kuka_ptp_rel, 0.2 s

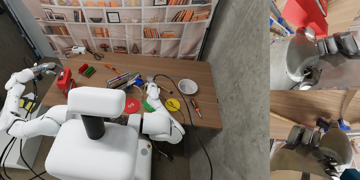R joints -46 -30 -32 -102 -43 -37 20, 609 -138 23, 14 25 -96, -90 44 -2, 40, tips -66 -141 232, -62 -190 232, -31 -148 132, -10 -150 128, 9 -157 121. L joints 81 64 -33 -80 -4 -31 -38, 472 493 227, 8 -42 -91, 98 18 0, 33, tips -60 149 218, -60 195 219, -28 156 122, -8 158 118, 12 163 109. Camera -287 -155 1106, 61 7 -79, 11 -99 0

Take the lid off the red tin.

R: GRIP(43.2)
L: GRIP(0.0)
